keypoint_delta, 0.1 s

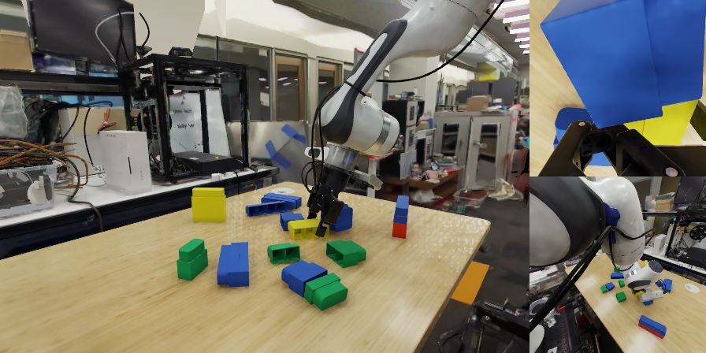R 126 301 732, -33 94 -8, 22 0 -97, 67. Camera 316, 0 21 98, 100 1 0

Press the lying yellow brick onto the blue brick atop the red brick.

R500499500510499460491499540
